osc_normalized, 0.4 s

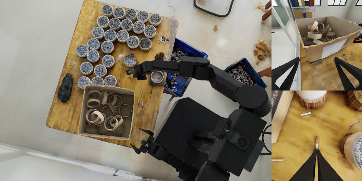R 583 -97 16, 32 33 -89, 67 -74 -3, 3. L 366 231 137, 93 1 -37, 0 -100 -1, 99. Camera 405 178 1413, 9 -14 -99, -85 -53 0

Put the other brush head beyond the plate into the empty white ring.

[-0.223, -0.133, 0.170, -0.019, -0.015, 0.293, 1.00, 0.000, 0.000, 0.000, 0.000, 0.000, 0.000, -0.98]
